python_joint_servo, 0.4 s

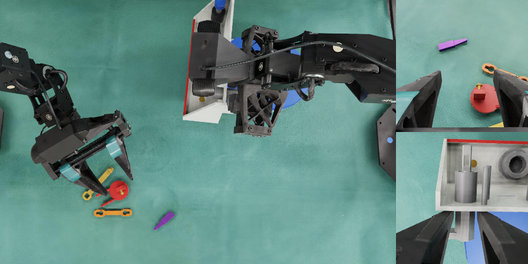R joints -5 -1 13 -4 59 1, 43 -57 193, 8 31 -95, 100 -8 6, 18. L joints 14 3 56 88 -54 -26, -94 138 84, -70 -51 -49, -50 85 -17, 50. Camera -143 22 801, 20 -4 -98, 2 -100 4
right.servo_j([-0.079, -0.021, 0.229, -0.067, 1.022, 0.014])
right.gripper.move(0.018)
left.servo_j([0.243, 0.045, 0.978, 1.542, -0.946, -0.449])
left.gripper.move(0.050)

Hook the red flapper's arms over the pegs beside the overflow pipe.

right.gripper.move(0.000)
left.servo_j([0.244, 0.052, 0.983, 1.539, -0.946, -0.445])
